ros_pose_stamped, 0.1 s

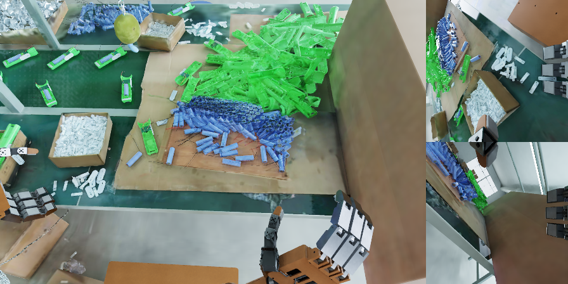R 327 -425 158, 94 3 -34, -3 100 0, 114, tips -129 -30 147, -226 -162 111, -203 -195 108, -176 -221 96. L 461 381 128, 76 -59 -26, -58 -45 -68, 115, tips -132 41 142, -208 171 110, -183 201 109, -153 224 98. Camera 65 -226 884, 56 5 -83, 5 -100 -3
right_pose: {position: {x: 0.3266, y: -0.4246, z: 0.1576}, orientation: {x: -0.012, y: 0.818, z: 0.011, w: 0.574}}
right_gripper: {position: 0.1140}
right_thumb: {thumb_x: -0.1291, thumb_y: -0.0299, thumb_z: 0.1473}
right_index: {index_x: -0.2264, index_y: -0.1624, index_z: 0.1112}
right_middle: {middle_x: -0.2035, middle_y: -0.1947, middle_z: 0.1080}
right_ring: {ring_x: -0.1756, ring_y: -0.2206, ring_z: 0.0956}
left_pose: {position: {x: 0.4614, y: 0.3812, z: 0.1277}, orientation: {x: -0.598, y: 0.524, z: -0.605, w: 0.038}}
left_gripper: {position: 0.1147}
left_thumb: {thumb_x: -0.1317, thumb_y: 0.0411, thumb_z: 0.1415}
left_index: {index_x: -0.2082, index_y: 0.1710, index_z: 0.1101}
left_middle: {middle_x: -0.1828, middle_y: 0.2012, middle_z: 0.1091}
left_ring: {ring_x: -0.1526, ring_y: 0.2244, ring_z: 0.0979}

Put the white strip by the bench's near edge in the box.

right_pose: {position: {x: 0.3255, y: -0.4265, z: 0.1569}, orientation: {x: -0.012, y: 0.819, z: 0.011, w: 0.574}}
right_thumb: {thumb_x: -0.1291, thumb_y: -0.0297, thumb_z: 0.1474}
right_index: {index_x: -0.2255, index_y: -0.1618, index_z: 0.1119}
right_middle: {middle_x: -0.2027, middle_y: -0.1942, middle_z: 0.1087}
right_ring: {ring_x: -0.1750, ring_y: -0.2202, ring_z: 0.0961}
left_pose: {position: {x: 0.4614, y: 0.3809, z: 0.1249}, orientation: {x: -0.597, y: 0.522, z: -0.608, w: 0.037}}
left_gripper: {position: 0.1141}
left_thumb: {thumb_x: -0.1314, thumb_y: 0.0413, thumb_z: 0.1415}
left_index: {index_x: -0.2081, index_y: 0.1709, index_z: 0.1101}
left_ring: {ring_x: -0.1524, ring_y: 0.2243, ring_z: 0.0981}
